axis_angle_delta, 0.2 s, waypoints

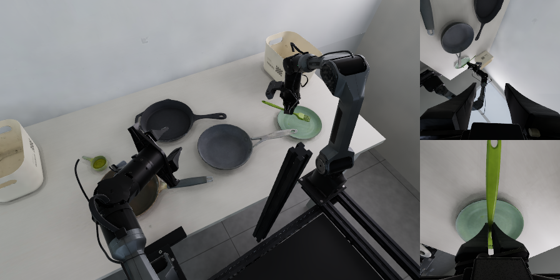R 292 -412 64, -14 -10 -98, 59 -81 0, 8. L 209 135 345, 54 -76 -35, 69 18 70, 54. Camera -170 255 873, 50 -31 -81, -52 -85 0

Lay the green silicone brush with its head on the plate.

right position: -0.2 -0.2 -0.2; rotation: -0.30 0.90 0.32 0.7; gripper: 0.0
left position: 0.0 0.0 0.0; rotation: 0.30 -0.28 0.91 0.1; gripper: 5.4
